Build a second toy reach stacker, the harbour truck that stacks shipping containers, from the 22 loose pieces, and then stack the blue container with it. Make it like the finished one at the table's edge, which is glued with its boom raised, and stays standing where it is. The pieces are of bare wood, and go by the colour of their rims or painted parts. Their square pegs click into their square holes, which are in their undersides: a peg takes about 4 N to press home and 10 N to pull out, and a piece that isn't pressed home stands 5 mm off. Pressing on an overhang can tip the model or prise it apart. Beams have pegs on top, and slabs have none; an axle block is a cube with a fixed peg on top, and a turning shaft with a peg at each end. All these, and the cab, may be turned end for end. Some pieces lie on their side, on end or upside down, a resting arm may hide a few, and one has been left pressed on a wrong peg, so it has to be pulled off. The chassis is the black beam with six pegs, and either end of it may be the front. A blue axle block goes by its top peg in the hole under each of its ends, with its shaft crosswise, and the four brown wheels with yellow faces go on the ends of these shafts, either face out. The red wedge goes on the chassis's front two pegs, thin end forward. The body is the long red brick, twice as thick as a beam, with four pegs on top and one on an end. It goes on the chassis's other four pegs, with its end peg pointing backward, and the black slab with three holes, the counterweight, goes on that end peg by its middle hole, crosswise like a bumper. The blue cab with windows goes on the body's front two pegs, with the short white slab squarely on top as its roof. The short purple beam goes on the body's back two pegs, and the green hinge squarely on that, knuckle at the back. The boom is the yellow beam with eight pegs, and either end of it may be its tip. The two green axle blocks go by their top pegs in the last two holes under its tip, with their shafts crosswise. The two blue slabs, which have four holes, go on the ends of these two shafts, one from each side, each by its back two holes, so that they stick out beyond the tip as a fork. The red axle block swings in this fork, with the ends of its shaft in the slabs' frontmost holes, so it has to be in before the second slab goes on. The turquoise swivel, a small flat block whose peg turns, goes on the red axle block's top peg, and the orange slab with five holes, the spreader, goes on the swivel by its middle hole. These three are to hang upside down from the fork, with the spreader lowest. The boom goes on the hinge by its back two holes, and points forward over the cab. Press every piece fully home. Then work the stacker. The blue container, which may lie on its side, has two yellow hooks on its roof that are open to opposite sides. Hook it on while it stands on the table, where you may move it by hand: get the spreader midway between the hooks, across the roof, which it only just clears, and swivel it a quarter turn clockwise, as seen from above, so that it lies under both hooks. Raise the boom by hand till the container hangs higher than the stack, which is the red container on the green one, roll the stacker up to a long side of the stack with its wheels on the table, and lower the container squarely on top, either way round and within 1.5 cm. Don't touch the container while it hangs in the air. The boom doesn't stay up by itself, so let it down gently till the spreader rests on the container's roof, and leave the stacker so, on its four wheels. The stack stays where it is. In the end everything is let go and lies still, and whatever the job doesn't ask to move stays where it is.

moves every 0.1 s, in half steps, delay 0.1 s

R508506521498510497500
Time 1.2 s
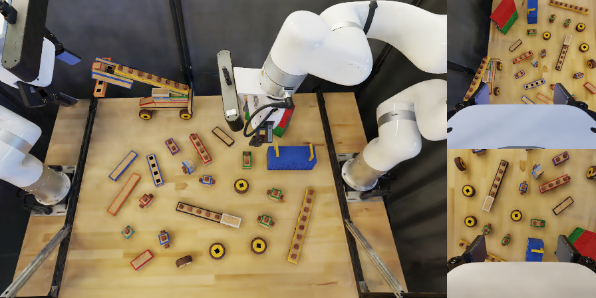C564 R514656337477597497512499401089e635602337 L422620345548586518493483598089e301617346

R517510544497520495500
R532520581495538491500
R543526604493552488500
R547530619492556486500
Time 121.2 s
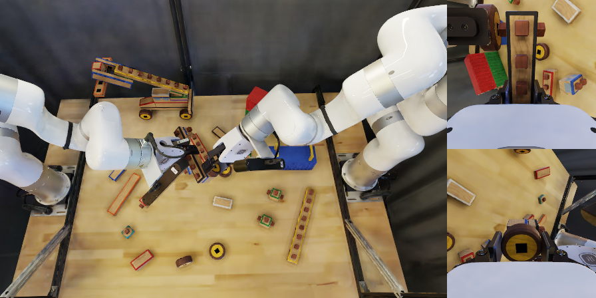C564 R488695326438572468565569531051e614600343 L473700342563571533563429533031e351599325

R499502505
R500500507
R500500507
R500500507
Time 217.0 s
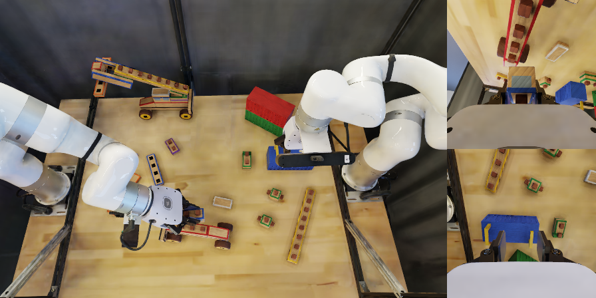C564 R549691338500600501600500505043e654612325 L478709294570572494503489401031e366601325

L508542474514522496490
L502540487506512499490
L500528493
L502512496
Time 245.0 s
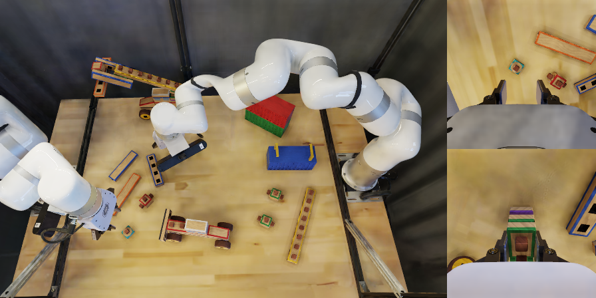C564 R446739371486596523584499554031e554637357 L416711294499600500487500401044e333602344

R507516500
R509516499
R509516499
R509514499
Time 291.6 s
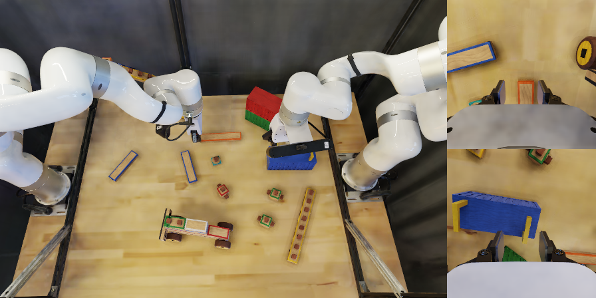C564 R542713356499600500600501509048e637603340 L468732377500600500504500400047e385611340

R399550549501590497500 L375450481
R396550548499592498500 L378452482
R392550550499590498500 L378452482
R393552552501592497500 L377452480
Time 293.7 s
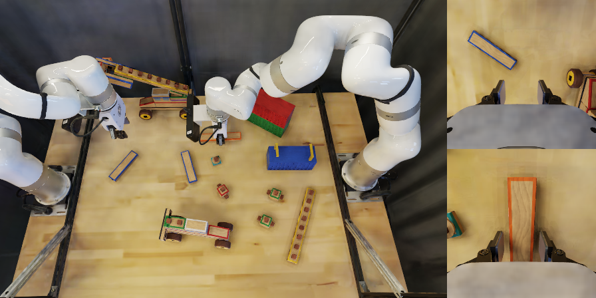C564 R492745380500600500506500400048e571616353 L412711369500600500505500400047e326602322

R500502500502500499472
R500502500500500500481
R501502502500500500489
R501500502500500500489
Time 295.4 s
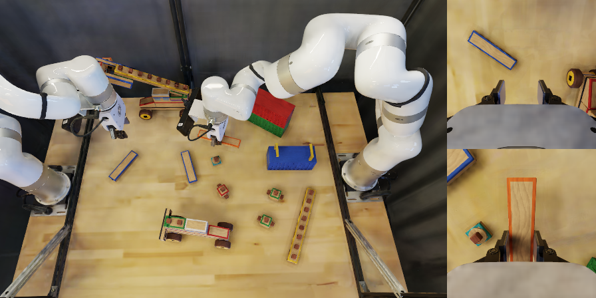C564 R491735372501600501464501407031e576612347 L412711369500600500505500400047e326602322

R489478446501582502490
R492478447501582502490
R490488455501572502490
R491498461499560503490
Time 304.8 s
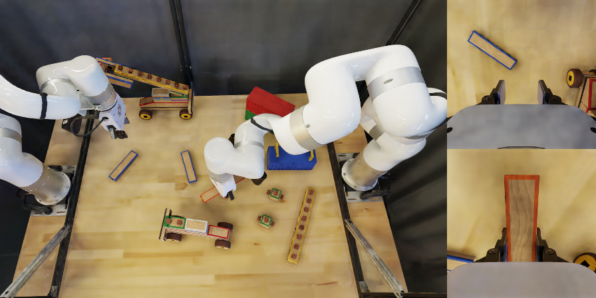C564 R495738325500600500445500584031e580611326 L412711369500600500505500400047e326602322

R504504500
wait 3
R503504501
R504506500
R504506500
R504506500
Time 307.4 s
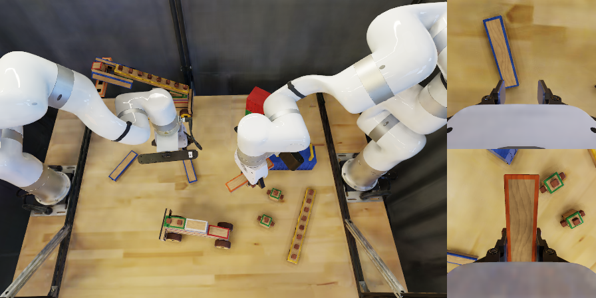C564 R517712326501600501446500584031e609600344 L454731359500600500600500509047e372603335

L525548495501476502500
L506534499
L499516503
L498506501
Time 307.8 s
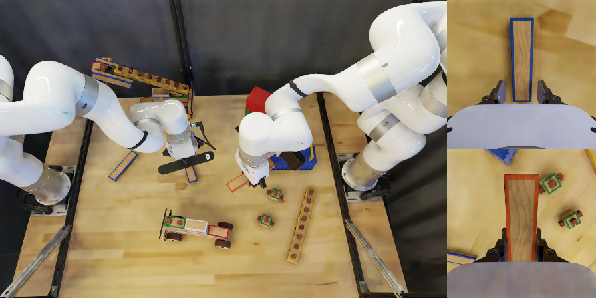C564 R517711326501600500445500584031e611600345 L461741357500600501595500530047e383608336

hold
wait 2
L500506500
L498514501498498501500
L497518499
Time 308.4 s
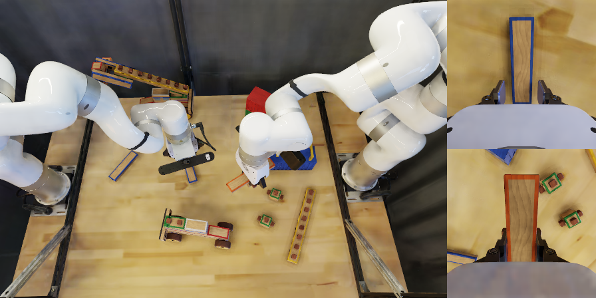C564 R517711326501600500445500584031e611600345 L461742357500600500595500531047e384609337

L499518498
L501514497
L499510498
L500504500500500500471
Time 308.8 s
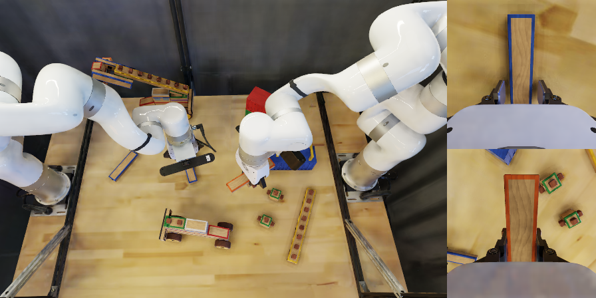C564 R517711326501600500445500584031e611600345 L461745357500600500595500531047e386610337

L500502500500500500471
L500500500500500500480
L500500500500500500489
L500500500500500500488
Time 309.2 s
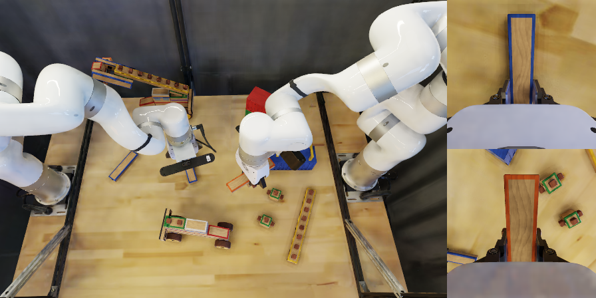C564 R517711326501600500445500584031e611600346 L461745357500600500595500531031e386610337

L500500500500500500488
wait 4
R492488502501492506490 L499492498
R486476504500484516490 L499482498
R474452504501470532490 L503448498500512496490
R468434505503460545490 L504422495500524493490
R461430505506456550490 L508396490505550485490
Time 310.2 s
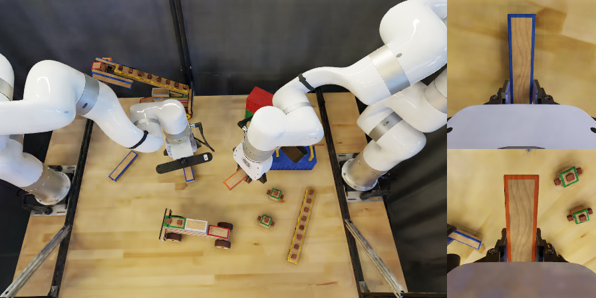C564 R512703327482598501432487572031e618600350 L460739357500600499597500525031e381607336

R459436506511456549490 L508386486507574480490
R445460509516458551490 L506380483508580479490
R432482515522460552490 L506378483513584478490
R459510513516474530490 L505378481517584478490
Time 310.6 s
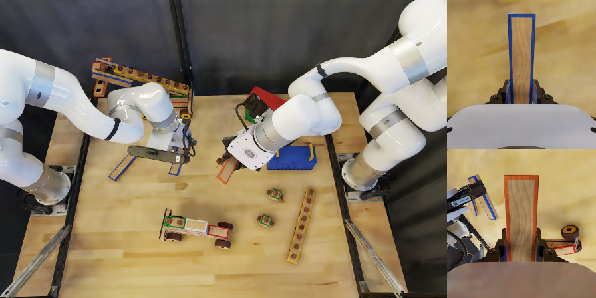C564 R498690329443582498426449543031e628602354 L461716354513599501594488467031e363601332

R482522506510488513490 L504378484519582477490
R481514504510492513490 L504394472522582478490
R479512501510488513490 L505408462526580477490
R477510500510488513490 L506448436528574481490
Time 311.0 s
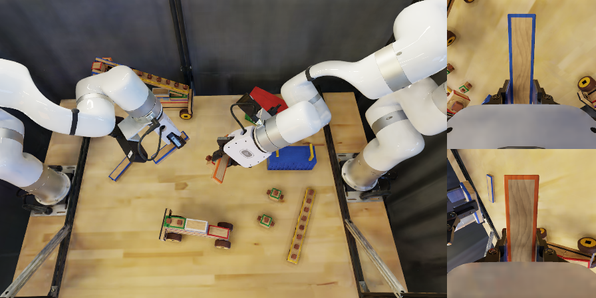C564 R493692332431573498430435531031e622600347 L463693349530595502550486415031e345598327

R476508498510488506490 L508480419526568482490
R483500487508490505490 L500502444514540492490
R495502496501498509490 L496502489502506499490
R497506495503498510490e474502518 L508516490505508497490
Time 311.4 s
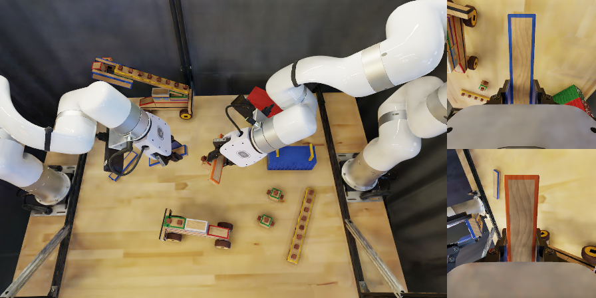C564 R490693332429570497431431524031e614600342 L464689337540592502513497401031e338599326

R481502500505494516490e471502526 L509514488505510497490
R468502524508492521490e468502521 L506530478504512500490
R456506535512492528490e469502511 L513524487503510498490
R451510527517488532490e472502500 L506530494
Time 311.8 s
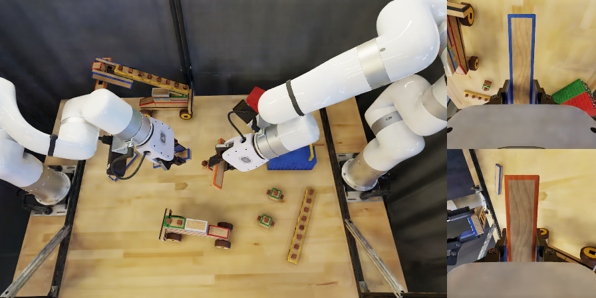C564 R489695330424565497435426519031e611600344 L466692334543590503506500400031e340599326

R452514517517484532490 L504512500
R465522507515484526490 L499504498
R477528509517490520490 L504496500
R477524509517492520490 L512488500
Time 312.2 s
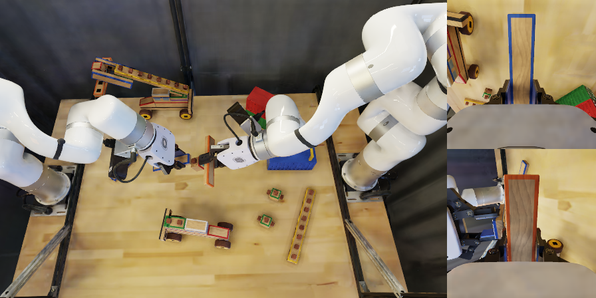C564 R482699333413550495450413504031e607600344 L465697334539592502505500400031e342599327

R500500500500500500490 L500500500500500500490
R500500500500500500490 L500500500
R472470500503496517490
R498504501 L503496498
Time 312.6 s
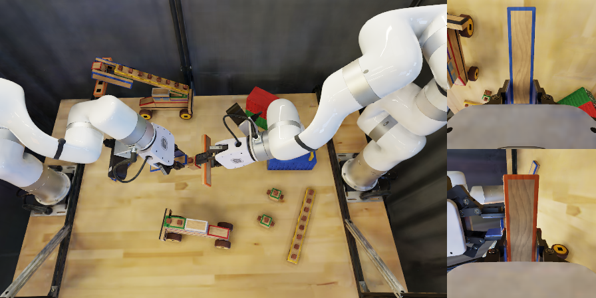C564 R479698333410543495457410499031e605601343 L465697334539592502505500400031e342599327

L502500499
hold
L497490499
L495482499
L486458499
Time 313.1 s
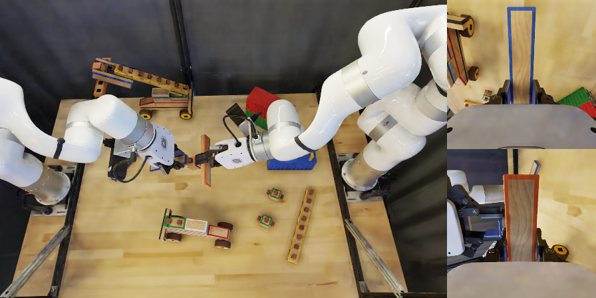C564 R479698333410543494457410499031e605601343 L464696334539592502505500400031e341599327

L476440498
R508496502 L483440499
R517492501 L490454499
R537482504 L474482499500500507490
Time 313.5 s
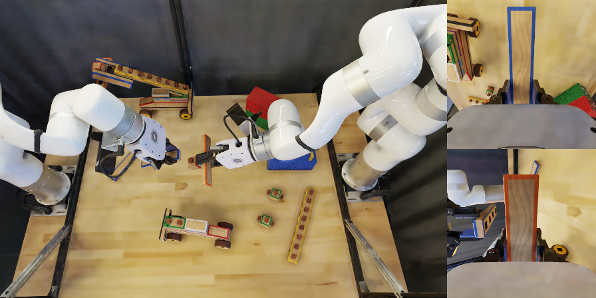C564 R480698333410543495457410498031e607601344 L460687334538592502505500400031e333600326

R555474502 L457500498500500519490
R542478501 L425516496498500536490
R524486497 L403520493496500549490
R511494498 L425514496499500538490
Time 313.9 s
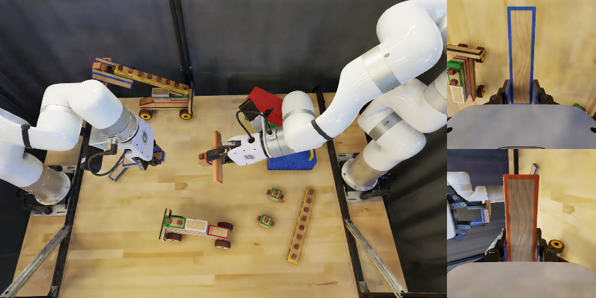C564 R488694334410543495457410499031e616600350 L446689333517599501505500400031e331600327

R503498498 L451508496498500524490
L476506495498500513490
L498500501
hold
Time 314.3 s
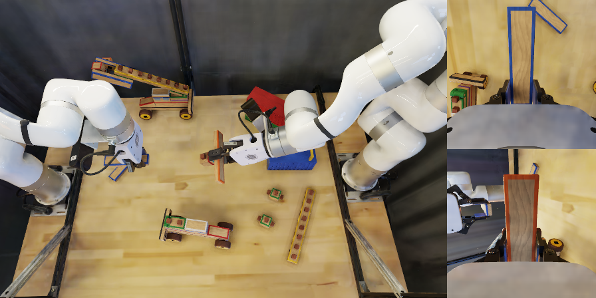C564 R489693334410543495457410499031e617600351 L437691332501600500505500400031e332600327

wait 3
L519496500500500493490
L535490500500500488490
L564482502499500479490
L595476504500500469490
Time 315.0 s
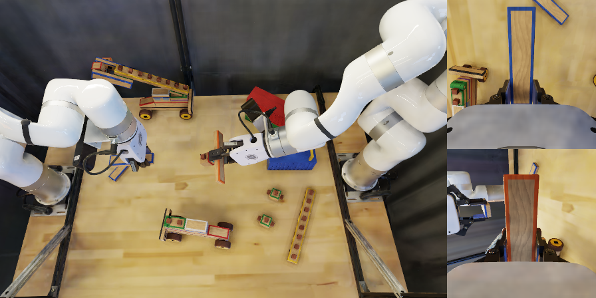C564 R489693334410543495457410499031e618600351 L443689333508600500505500400031e333600327

L603476504501500467490
L604476503501498467490
L595484504500498472490
L588494503499500475490
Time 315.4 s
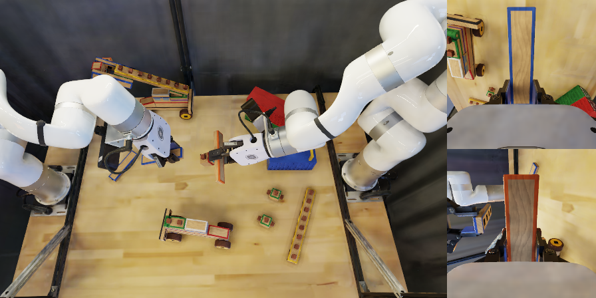C564 R489693334410543495457410499031e618600351 L465683333534594501505499400031e339599328

L563516504500500484490
L537534504
L519530500
L509520499
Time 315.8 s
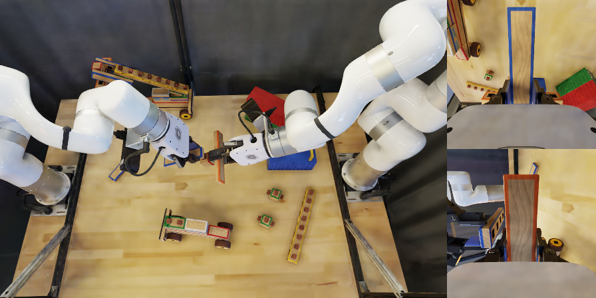C564 R489693334410543495457410499031e618600351 L477685334543590501505498400031e348598328

L503508501
L500504500
hold
hold
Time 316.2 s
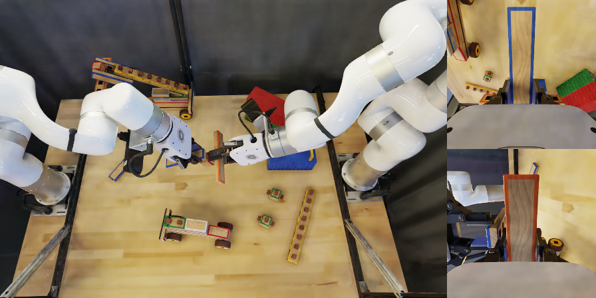C564 R489693334410543495457410499031e618600351 L478687334543590501505498400031e350598328

L500502500
L501502502
L501504502
L503506501
L504510500
L503512501
L500508500
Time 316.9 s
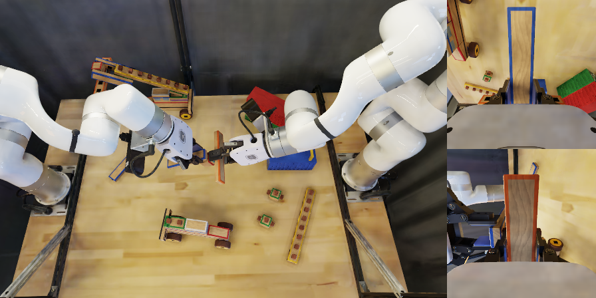C564 R489693334410543495457410499031e618600351 L479688334543590501505498400031e351599328

L499506498
L500504500
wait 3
L500506500
L502510499
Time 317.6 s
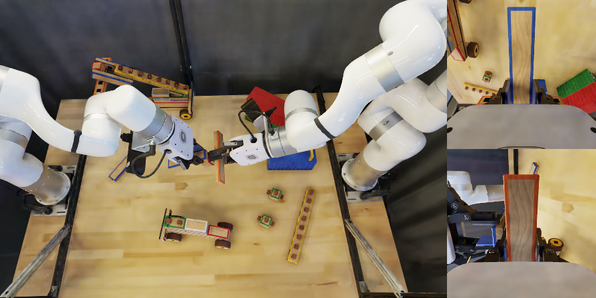C564 R489693334410543495457410499031e618600351 L479689334543590501505498400031e352599329

L502512499
L503514501
L502512499
L502510499
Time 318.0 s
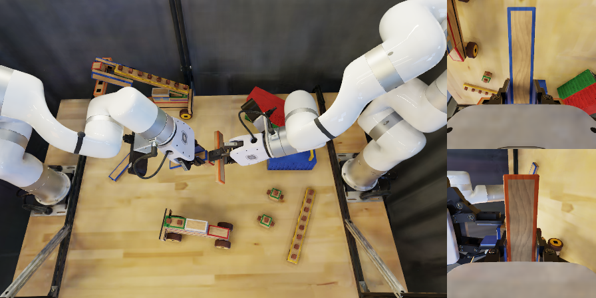C564 R489694334410543494457410499031e618600351 L480691334543590501505498400031e353599329

L500510500500500500490
R498496501 L499512498
R496496500 L499510498
R496494500 L497508499
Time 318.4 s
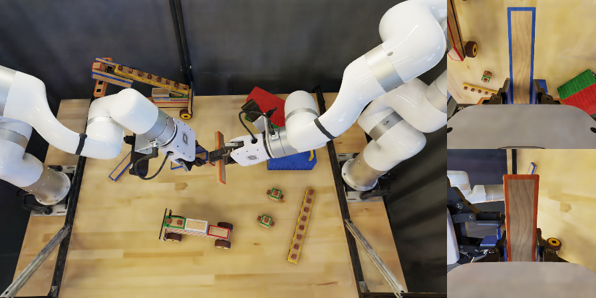C564 R489694334410544494456410499031e617600351 L481691334544590501505498400031e354599329

R496494500 L497506499
R496494500 L497506499
R496494500 L497506499
R496494500 L497506499
R496494500 L497506499
R496494500 L497506499
R496494500 L497506499500500496490
R496494500 L497506499500498493490
R496492500 L497506499
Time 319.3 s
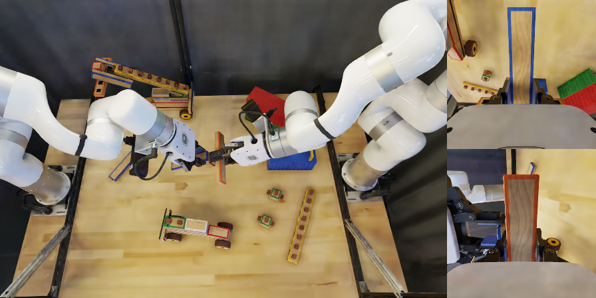C564 R489695334410544495456410499031e617600351 L481692334546589501506498400031e353599329

R496492500 L497504499
R496494500 L497504499
R496494500 L497504499
R496494500 L497504499
R496494500 L497504499
R496494500 L499504498
R497494499 L500504500
R497494499 L498504501
R497494502 L497504499
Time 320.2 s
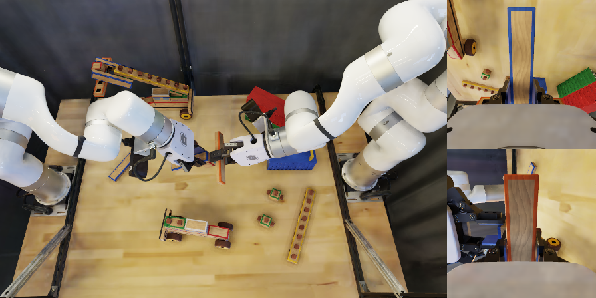C564 R489694334410544495456410499031e617600351 L480692334547588501506498400031e353599329

R497494502 L497496499
R497494499 L496486500
R498496501 L496484500
L497486499
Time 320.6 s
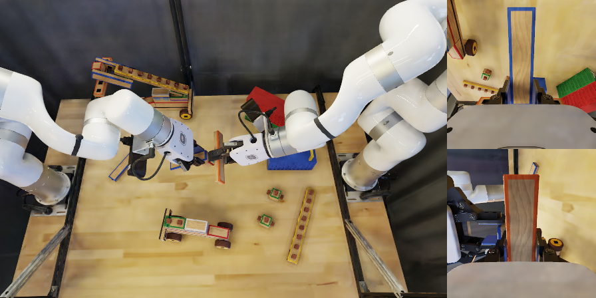C564 R489693334410542495458409499031e617600351 L480690334546589501506498400031e352599329

R503506501 L500490500
R504508500 L500494500
R504508500 L500496500
R504506500
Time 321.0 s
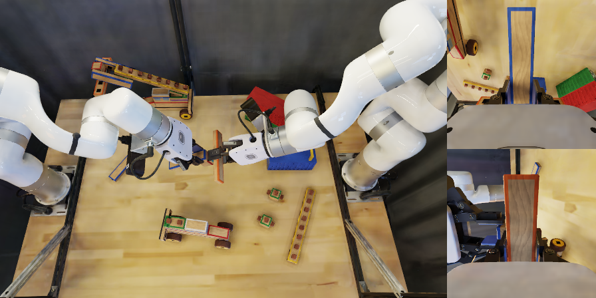C564 R488692334409542495458409499031e618600351 L479689334546589501506498400031e351599329

R504506500
R504506500
R504508500
R504508500
R504506500 L504500502
R504506500 L508504505
R504506500 L507504503499500498514
L503500501499500498508
L501498502500500500505
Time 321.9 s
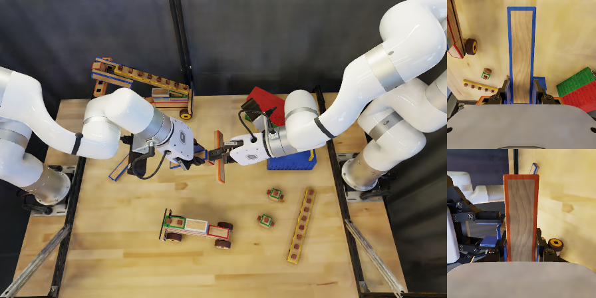C564 R489693334410543495457410499031e618600351 L480690335547589501506498400036e352599329

hold
L501496502
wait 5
L488506500
L474514499
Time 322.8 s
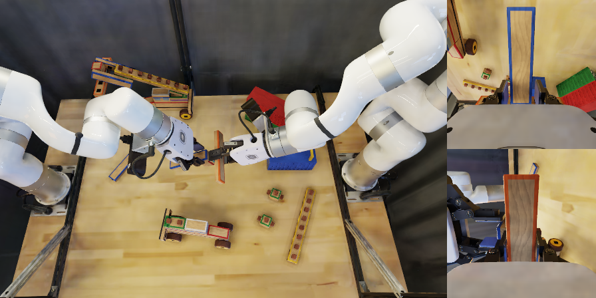C564 R489693334410543495457410499031e618600351 L480690335547588501506498400039e351599329

L453524495
L440530494
L449526496
L461520497
